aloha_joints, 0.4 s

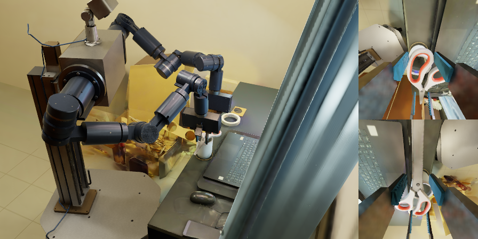R joints 159 -122 50 46 33 -103 -18, 447 -39 150, 5 16 -99, -96 28 0, 39. L joints -144 -111 137 -55 -36 101 -128, 481 93 147, -5 -16 -99, 96 -28 -1, 44. Camera 478 -1313 1131, -9 82 -56, 99 10 0
[-2.519, -1.935, 2.386, -0.967, -0.628, 1.754, -2.231, 0.48, 2.774, -2.129, 0.865, 0.796, 0.574, -1.805, -0.306, 0.42]

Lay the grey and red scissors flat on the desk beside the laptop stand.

[-2.519, -1.935, 2.386, -0.967, -0.628, 1.754, -2.231, 0.33, 2.843, -2.062, 0.865, 0.956, 0.688, -1.953, -0.233, 0.55]
